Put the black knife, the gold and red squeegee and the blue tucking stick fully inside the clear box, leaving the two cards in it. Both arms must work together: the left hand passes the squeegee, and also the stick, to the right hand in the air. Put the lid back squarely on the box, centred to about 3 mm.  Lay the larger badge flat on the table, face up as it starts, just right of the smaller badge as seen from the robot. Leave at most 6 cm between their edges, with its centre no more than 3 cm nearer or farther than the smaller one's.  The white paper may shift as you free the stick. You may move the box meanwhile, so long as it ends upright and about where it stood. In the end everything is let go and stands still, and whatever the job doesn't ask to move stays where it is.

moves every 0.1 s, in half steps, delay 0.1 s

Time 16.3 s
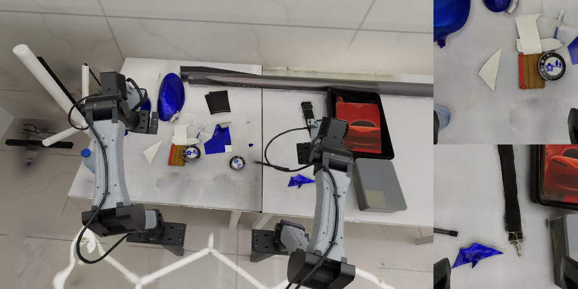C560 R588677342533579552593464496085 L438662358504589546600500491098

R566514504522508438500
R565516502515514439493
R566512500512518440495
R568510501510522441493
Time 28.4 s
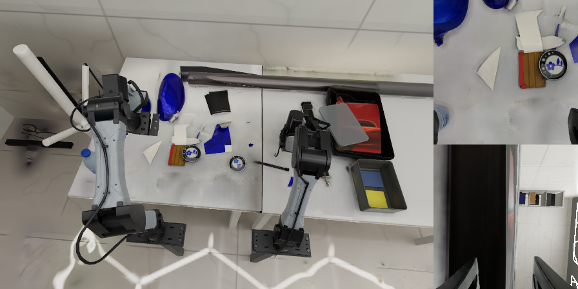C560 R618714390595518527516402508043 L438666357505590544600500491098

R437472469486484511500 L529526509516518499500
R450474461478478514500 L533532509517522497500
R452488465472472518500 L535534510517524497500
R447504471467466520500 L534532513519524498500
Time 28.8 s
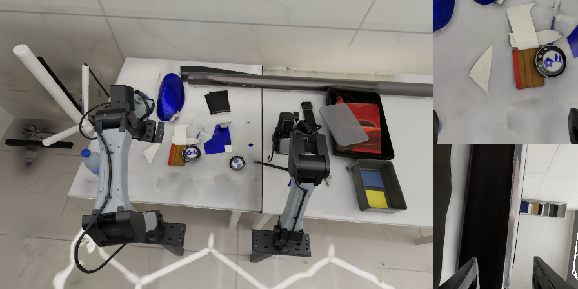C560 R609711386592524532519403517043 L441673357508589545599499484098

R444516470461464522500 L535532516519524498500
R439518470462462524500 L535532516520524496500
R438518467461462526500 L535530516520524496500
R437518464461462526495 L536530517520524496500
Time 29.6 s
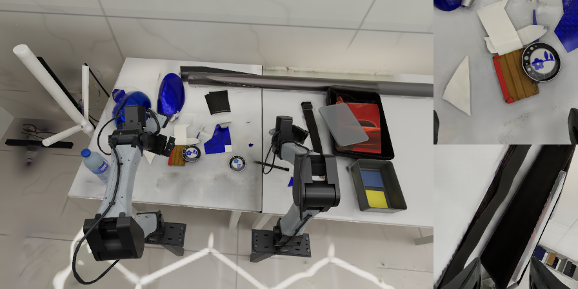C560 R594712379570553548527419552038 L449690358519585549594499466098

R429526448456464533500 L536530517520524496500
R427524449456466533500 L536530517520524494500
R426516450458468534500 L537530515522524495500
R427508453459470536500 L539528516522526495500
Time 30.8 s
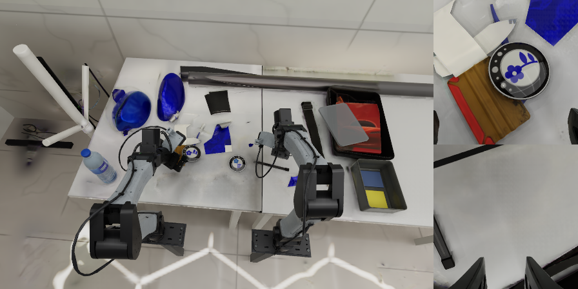C560 R569717365521595524528470591032 L461714360536577553581503441098

R461512447466492522500 L525508512513516495500
R465506451469492519500 L524504511513514495500
R467504456472494518500 L521506507511514496500
R467502461474494519500 L522512504508514497500
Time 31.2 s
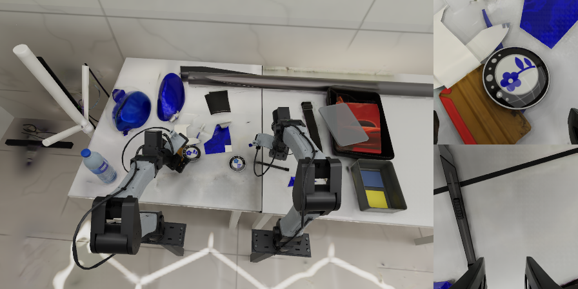C560 R565719362512598513527484595032 L463717362539574555578505438098

R467502461475494517500 L522514501506514496500
R467502456475494517500 L522512501506512496500
R468502459473494516500 L522512501507512494500
R474500461476494513500 L520506500506510496500
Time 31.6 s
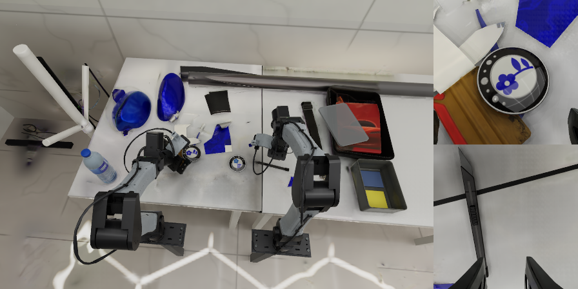C560 R562719360507600507526492596032 L464719362540574554576506435098

R478500466482496511500 L515502500504510495500
R482498467484496510500 L513498500504508495500
R483498470485496509500 L513498500503508495500
R485498471485496509500 L512498499502506496500
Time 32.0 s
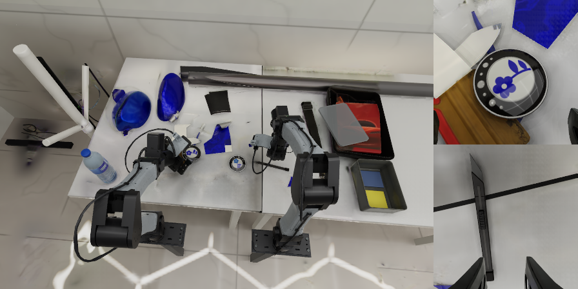C560 R561720359505600504526495597032 L465720362542573555575507434098

R485496471486496507500 L510500498502506496500
R488498474489498506500 L510500498
R491498481491498505500 L508500497
R495500487495500502500 L505502498
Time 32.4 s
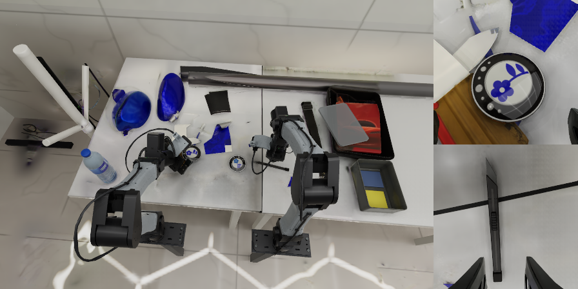C560 R560720357502600499525500597032 L466720362544572555574507433098

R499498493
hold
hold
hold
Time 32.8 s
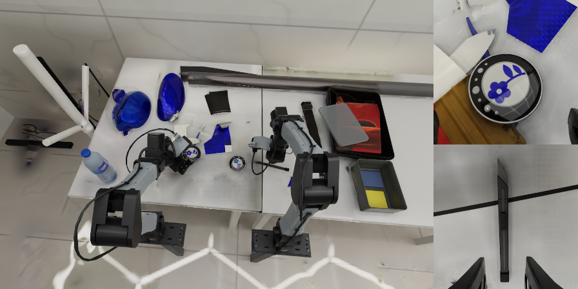C560 R559720355501600497524503597032 L467720362545571554573506432098

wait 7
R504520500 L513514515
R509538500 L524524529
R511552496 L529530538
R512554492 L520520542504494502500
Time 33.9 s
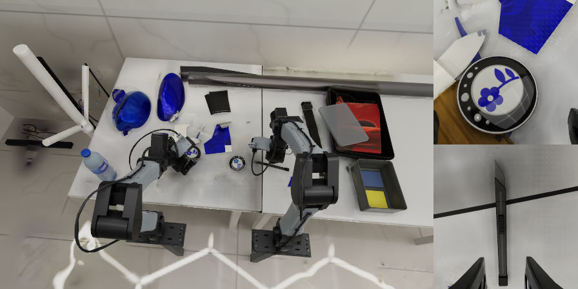C560 R559722356501600498524502597032 L470724363546573551571504429098

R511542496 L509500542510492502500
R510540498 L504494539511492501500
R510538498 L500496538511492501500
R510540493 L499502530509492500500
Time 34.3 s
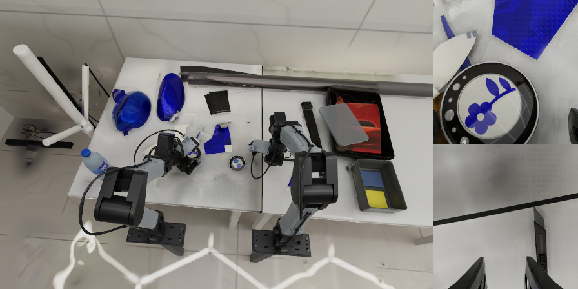C560 R559726356501600500524500597032 L473728365546573551570505429098

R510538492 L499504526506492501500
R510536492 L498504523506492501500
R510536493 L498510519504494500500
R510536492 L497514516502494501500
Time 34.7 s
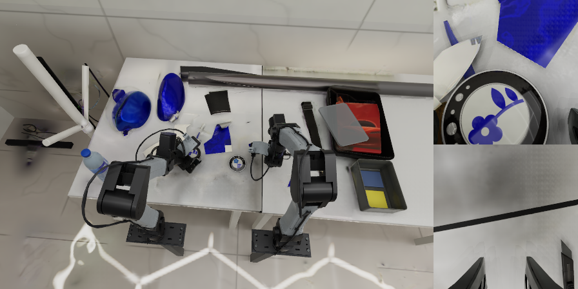C560 R559729356501600500524500597032 L474729368546572553571506430098

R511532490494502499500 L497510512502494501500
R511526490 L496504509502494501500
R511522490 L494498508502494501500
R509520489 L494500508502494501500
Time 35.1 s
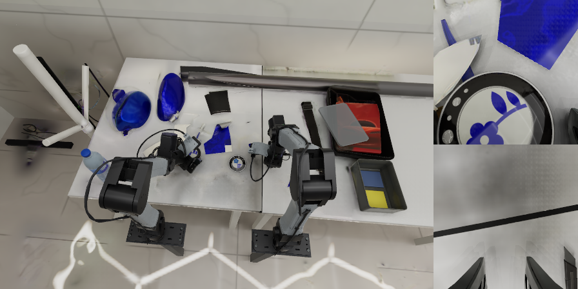C560 R559731356501600500524500597032 L474731369546571553571507430098

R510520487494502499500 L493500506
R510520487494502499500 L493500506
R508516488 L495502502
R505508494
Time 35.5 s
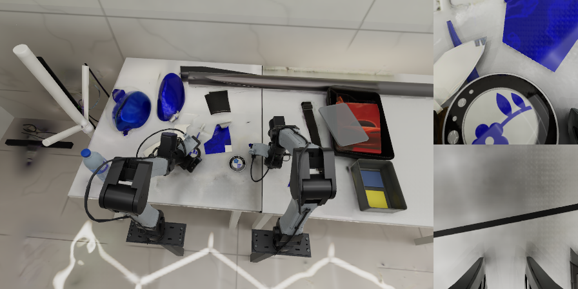C560 R560733355501600498525501597032 L473730369545571555572507431098

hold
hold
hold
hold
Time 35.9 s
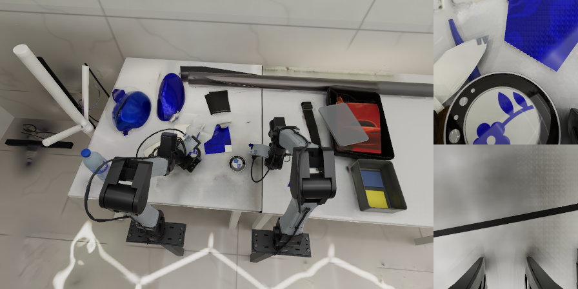C560 R560733355501600498525502597032 L473731369544571555573508432098

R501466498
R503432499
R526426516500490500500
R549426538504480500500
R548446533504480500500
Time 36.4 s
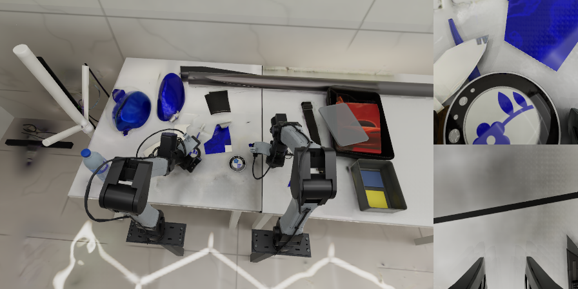C560 R562728356501600497523503597032 L473731369544571555573507432098

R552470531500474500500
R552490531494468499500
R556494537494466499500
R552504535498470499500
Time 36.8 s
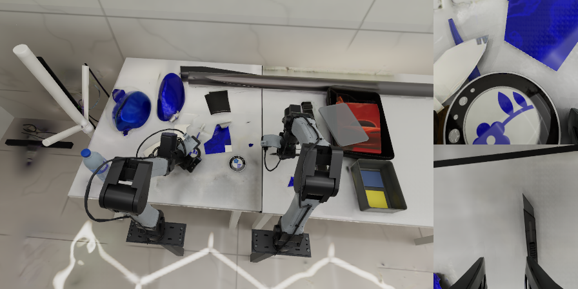C560 R572724363501600498513501599032 L473731369544571555573507432098

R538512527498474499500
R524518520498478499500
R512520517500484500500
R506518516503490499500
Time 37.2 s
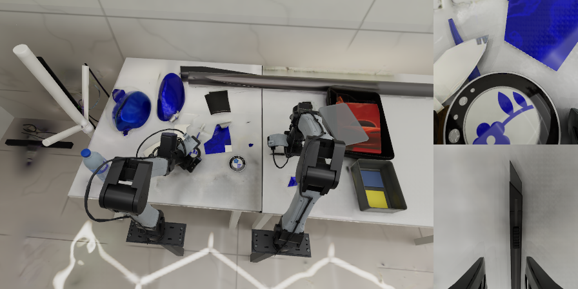C560 R578727366501600496503504600032 L473731369544571555573507432098

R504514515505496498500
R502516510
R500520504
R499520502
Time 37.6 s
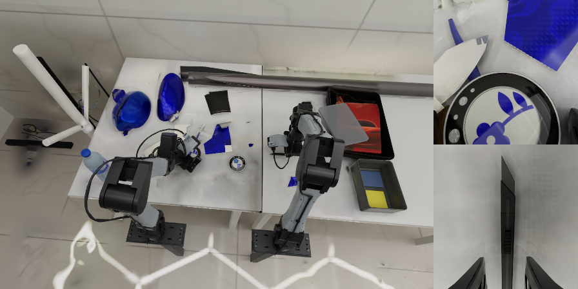C560 R579730368502600498500502600032 L473731369544571555573507432098

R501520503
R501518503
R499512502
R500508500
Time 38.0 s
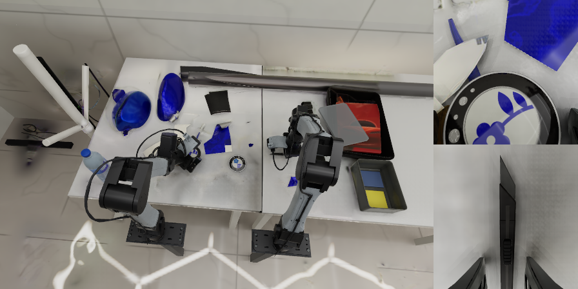C560 R579733368502600498500502600032 L473731369544571555573507432098

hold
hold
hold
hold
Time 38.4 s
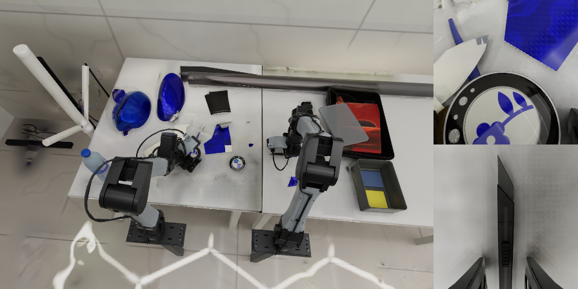C560 R579733368502600499500501600032 L473731369544571555573507432098

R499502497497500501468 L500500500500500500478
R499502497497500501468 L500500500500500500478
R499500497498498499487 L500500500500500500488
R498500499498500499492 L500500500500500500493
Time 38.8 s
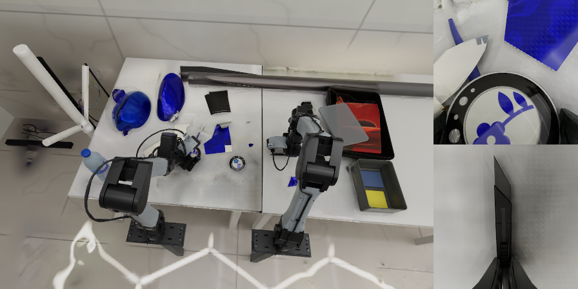C560 R579733368502600498500502600009 L473731369544571555573507432084

R501500498498500499492 L500500500500500500493
R498500499499500502492 L500500500500500500493
R502462496 L502474501
R503424495 L502446501
R519404487500510500492 L510428498
R533394480504520500492 L516414503
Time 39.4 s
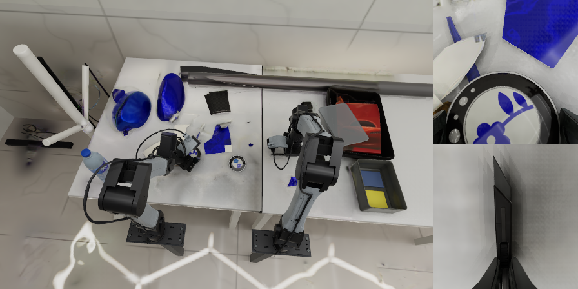C560 R579730368502600496500504600009 L473729369544572554573507432084

R553404463504534500492 L535426501503502499490
R564416452504542500492 L545448494499504497490
R550436464505536498492 L536466493
R549442465507538499492 L545472494501500498490
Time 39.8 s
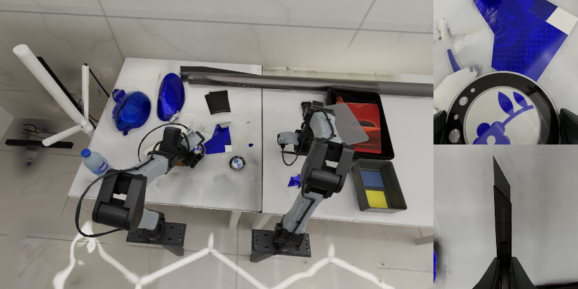C560 R588720362501600494515506599009 L479721368547571552570506429084

R553442465508540497492 L557470500505500498490
R546444473508534497491 L555466505508500497490
R554442468511538496491 L559464510509500495490
R557440467511542496491 L566466515511498494490
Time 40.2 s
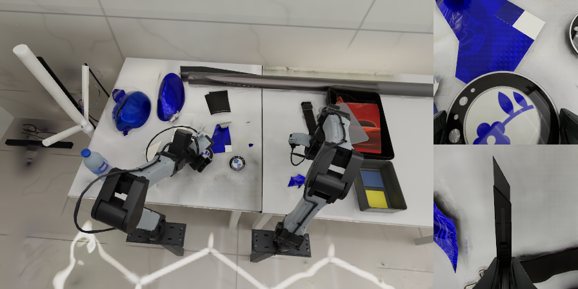C560 R596717356499600493532507594009 L487721363549573548566504425084

R547442473511536496491 L559468516511498494490
R556442469511540496491 L566472515510500493490
R557444467509542495491 L569470517510498493490
R546450473509534495491 L559468521510496492490
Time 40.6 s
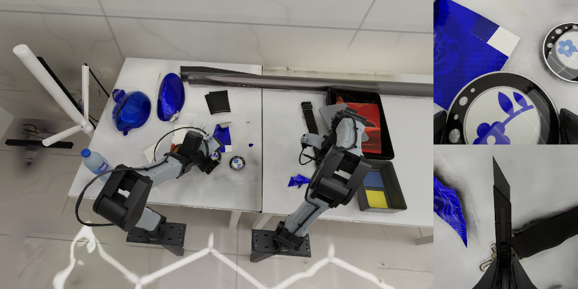C560 R605714350498600493549507587009 L497721361551573546564504423084

R554454468510538493491 L570466515510500492490
R558456465510540493491 L573468514510498492490
R547458473510534493491 L561468520510498492490
R558460470510538492491 L573468514510500492490
